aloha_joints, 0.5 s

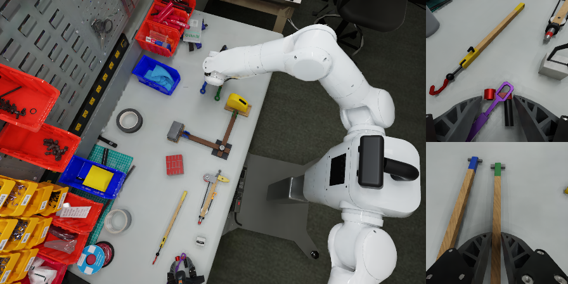R joints 36 -81 -91 -74 -121 -17 -57, 479 -411 29, -5 -48 -88, -100 9 1, 11. L joints -19 -18 43 -62 -56 -9 -65, 476 408 16, 35 -52 -78, -89 -43 -11, 43. Camera 406 179 966, 6 -26 -96, -98 -22 0
[-0.331, -0.317, 0.753, -1.074, -0.980, -0.163, -1.140, 0.56, 0.634, -1.409, -1.588, -1.298, -2.106, -0.296, -0.989, 0.14]

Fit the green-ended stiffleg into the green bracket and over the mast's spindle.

[-0.367, -0.302, 0.750, -1.066, -0.962, -0.153, -1.181, 0.61, 0.634, -1.409, -1.588, -1.298, -2.106, -0.296, -0.989, 0.00]
